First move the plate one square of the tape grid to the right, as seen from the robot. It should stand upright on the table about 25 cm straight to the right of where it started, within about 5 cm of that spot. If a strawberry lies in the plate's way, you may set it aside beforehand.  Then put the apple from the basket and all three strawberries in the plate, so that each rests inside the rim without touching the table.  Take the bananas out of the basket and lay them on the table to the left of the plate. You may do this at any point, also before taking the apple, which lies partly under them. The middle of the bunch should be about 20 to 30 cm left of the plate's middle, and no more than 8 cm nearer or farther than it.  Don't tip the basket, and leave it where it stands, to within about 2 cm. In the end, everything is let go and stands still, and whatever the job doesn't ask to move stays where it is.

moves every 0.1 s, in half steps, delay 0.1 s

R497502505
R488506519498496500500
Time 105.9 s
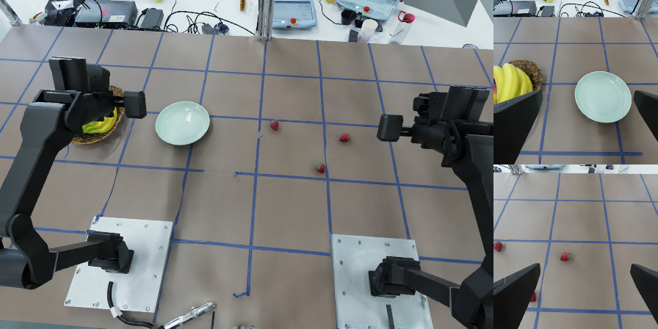C561 R600644359505565576600498494086 L419641374507564576600497493086

R476514538494492501500
R461518556494488499500
R444528572492484500500
R432538582490482500500
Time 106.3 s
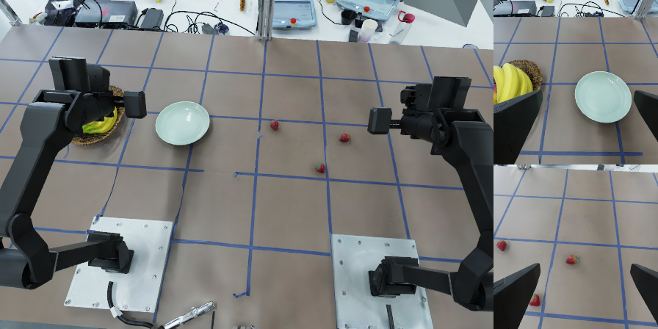C561 R593648370500568573600498502086 L419641374507564576600497493086

R415552590488480501500
R401564591489478498500
R388576588489476498500
R380590579487476497500
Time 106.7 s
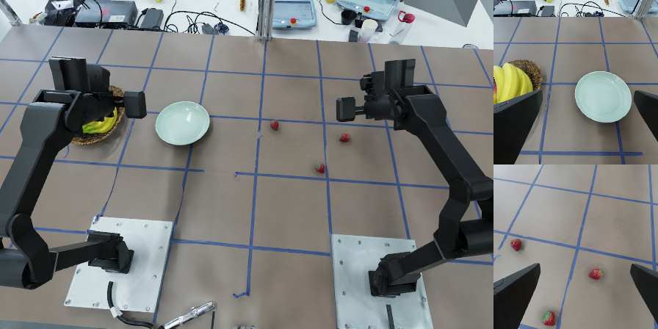C561 R576658385491573567599498516086 L419641374507564576600497493086

R374596569487476497500
R373604554489476496500
R376606541489478496500
R386604529491480496500
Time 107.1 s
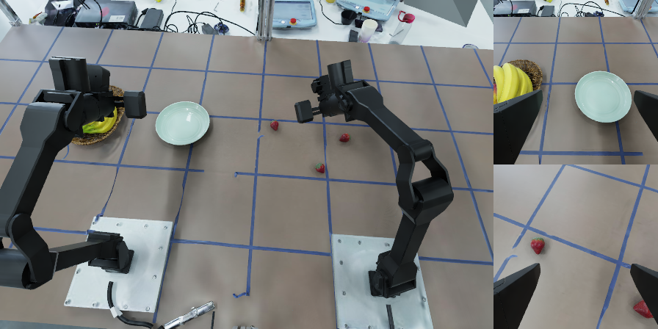C561 R551679397482579558595498532086 L419641373507564576600497493086

R399594516491482496500
R415584506493486497500
R439562503496490499500
R466538501
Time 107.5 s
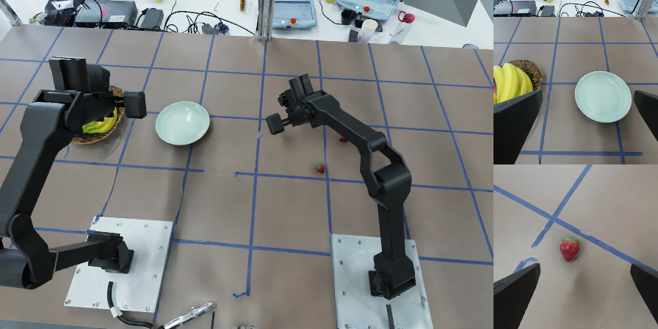C561 R532697399477583551590498544086 L419641373507564576600497493086

R488514501
hold
hold
hold
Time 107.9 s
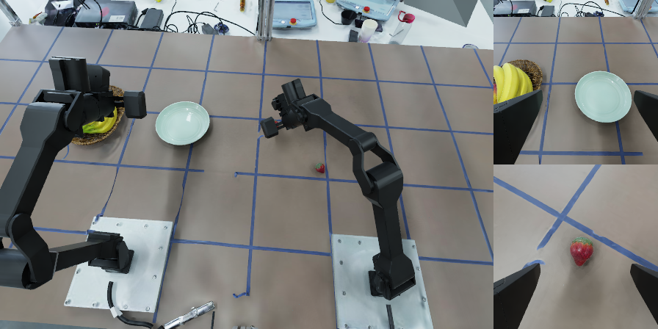C561 R529701399477583550589498545086 L419641373507564576600497493086

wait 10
R494510511
R481542533
R473572545
R477566536
R491534516
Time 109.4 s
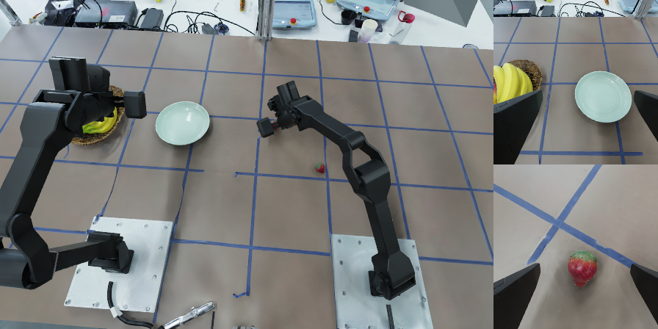C561 R526710405477583550589498545086 L419641373507564576600497493086

R497506505
hold
hold
hold
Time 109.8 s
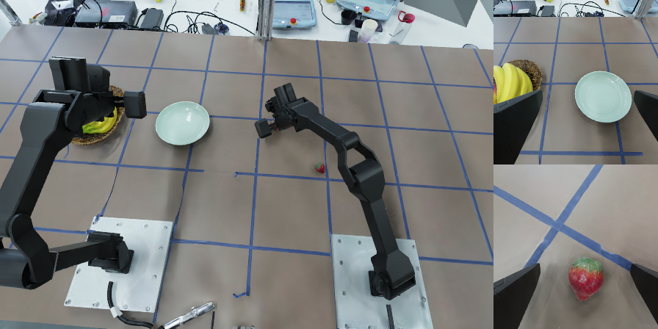C561 R525712407477583550589498545086 L419641373507564576600497493086

hold
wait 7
R500500500500500498460
R502498502500500500460
R500500502500500500460
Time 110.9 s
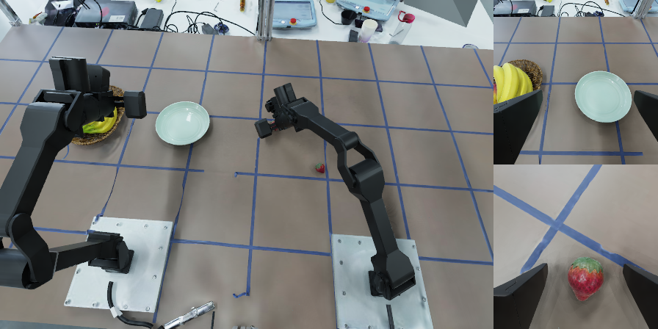C561 R525712407478584550590497544050 L419641374507564576600497493086

R500502498498500500469
R498498498500500500488
R500500500500500500490
R500502500500500500493
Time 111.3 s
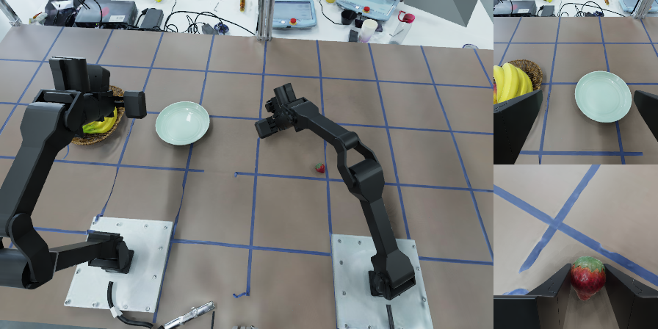C561 R525713407478584550590497544026 L419641374507564576600497493086

R500500502500500500493
R502500502500500500493
R498500500
hold
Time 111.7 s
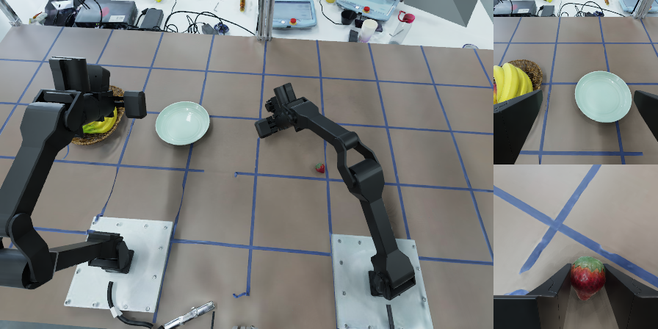C561 R525712407477584550590498544026 L419641374507564576600497493086

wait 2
R504494499
R524474497502504502490
R552458493504508501490
R573440486507512503504
R589430476507514503500
R599428464507516503500
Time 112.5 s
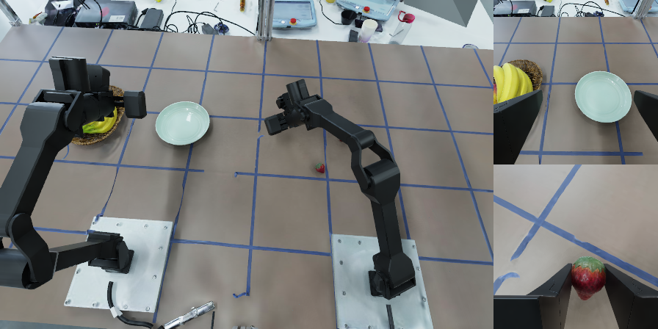C561 R538702404480581554592498538025 L419641374507564576600497493086

R602432453509516502500
R600442443507516503500
R592452441507514503500
R575466443507512503500
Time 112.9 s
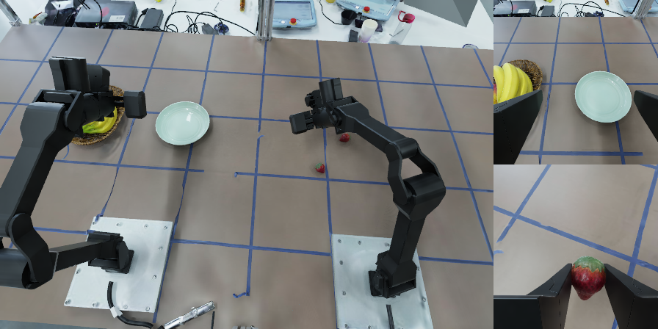C561 R555690396484578560596498529025 L419641374507564576600497493086

R560478454507510503500
R534488470504506501500
R516494488
R503496497
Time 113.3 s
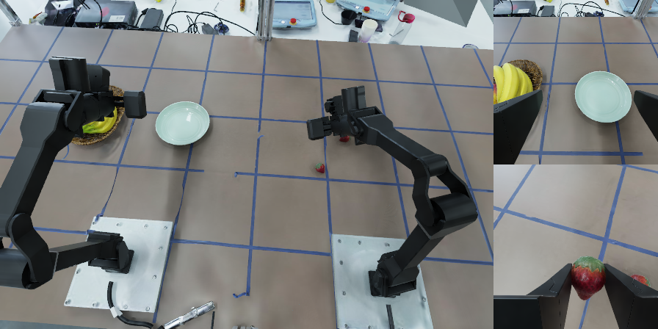C561 R566686388487576564597498523025 L419641374507564576600497493086

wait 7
L501504504498502502500
L508518510498508511500
L519540520494516522500
L526562527491526533500
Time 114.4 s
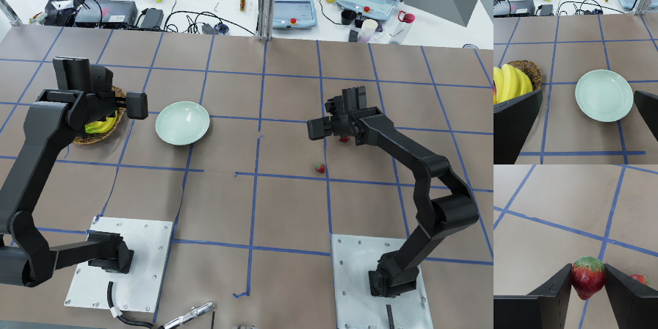C561 R566685388487576564597498523025 L421644375507566575599504488086

L534582532487534542500
L541596530486540548500
L545608527485544552500
L549616520485548554500
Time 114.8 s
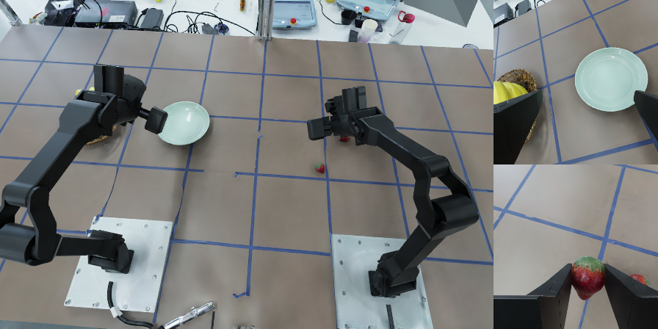C561 R566685388487576564597498523025 L427660380504574567589528464086

L549620510484552557500
L549618501483554555500
L546614494485554552500
L540604487486552550500
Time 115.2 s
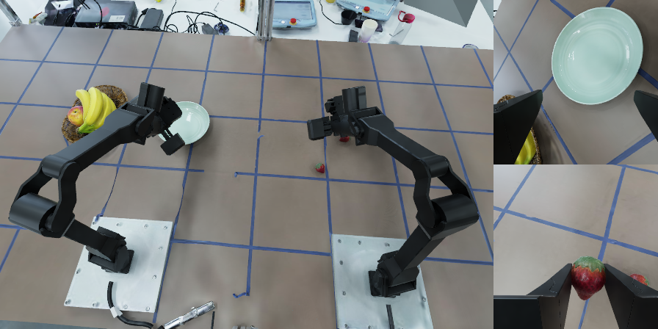C561 R566685388487576564597498523025 L437683382498581558555550432086

L533590483487546544500
L525574482490538537500
L517556484491528526500
L512534489495518515500
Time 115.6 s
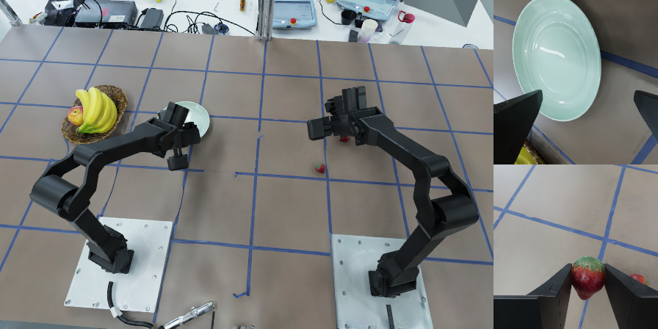C561 R566685388487576564597498523025 L443700379492584553516554417086

L505514495497508507500
hold
hold
hold
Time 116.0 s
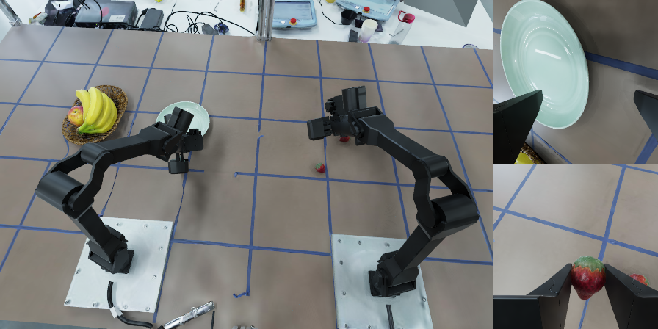C561 R566685388487576564597498523025 L444703378491585552509553416086

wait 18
L497506505500500500460
L500512508500500500460
L498516511500500500460
L500516508500500500475
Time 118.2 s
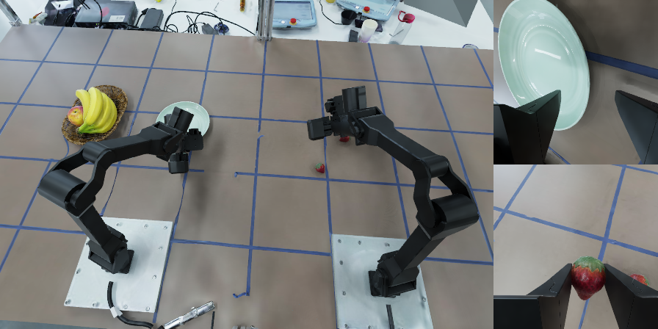C561 R566685388487576564597498523025 L444705379491585552509553416029

L499514506
L498512509
L499510506
L499510504
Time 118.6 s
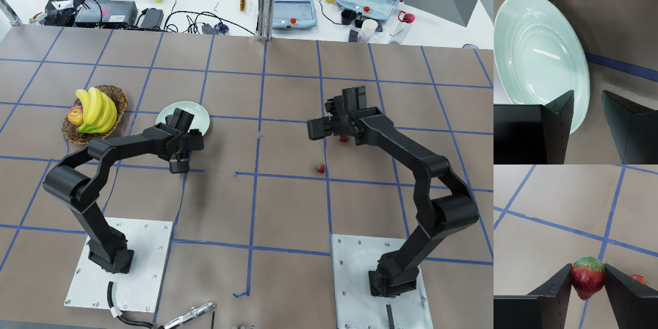C561 R566685388487576564597498523025 L443707380491585552509553416026

L499508506
L501508506
L501508506
L501510504
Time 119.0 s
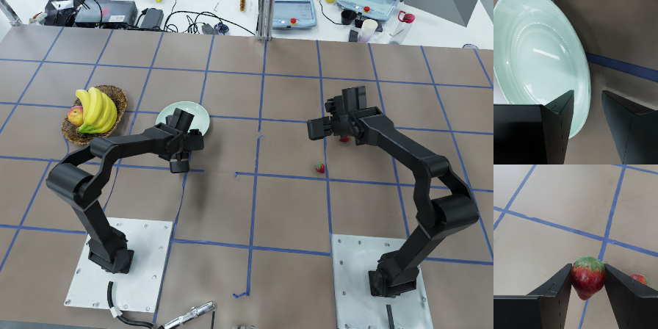C561 R566685388487576564597498523025 L443708381491585552509553416026

L499508506
L501508504
L499508506
L501508506
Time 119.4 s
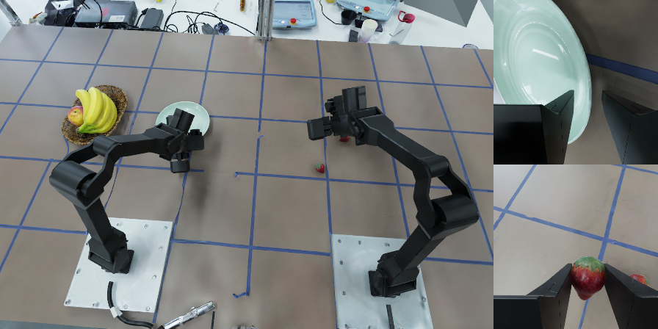C561 R566685388487576564597498523025 L443710383491585552509553416026

L501508506
L501506504
hold
hold
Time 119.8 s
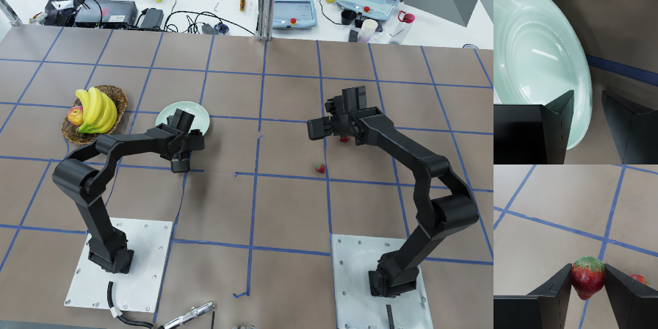C561 R566685388487576564597498523025 L443711383491585552509553416026

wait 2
R500504500
hold
L500500502500500500474
L498500500500498498474
L500500500500498500489
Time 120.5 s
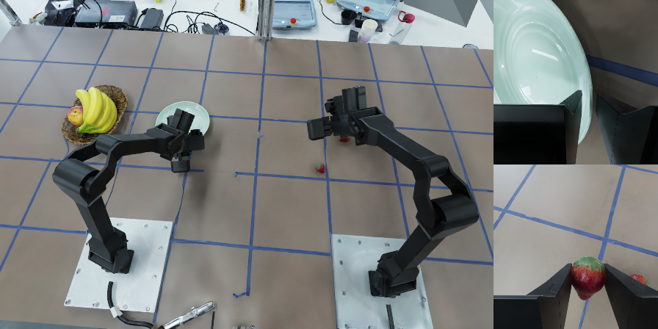C561 R566685388487576564597498523025 L443711383491585552509553415007

hold
hold
hold
hold
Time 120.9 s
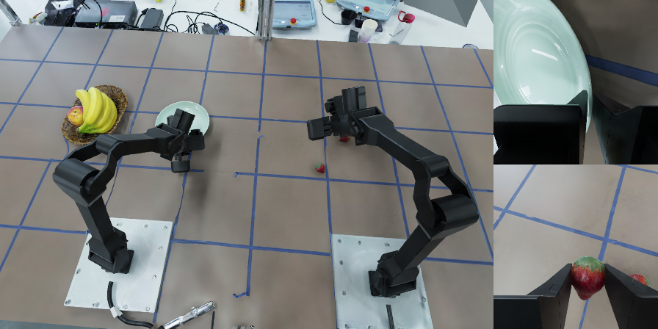C561 R565685388487576564597498523025 L443712383491585552509553415002

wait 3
L515494505500504500498
L552474513500514500498
L592454519500522500498
L619436519502528498498
L611438511500526500498
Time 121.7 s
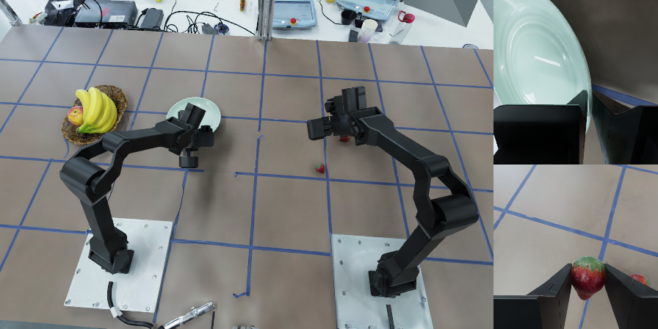C561 R565685388487576564597498523025 L458704386497585552499552415002

L576456502500520500498
L533480499500510500498
L504496501
hold
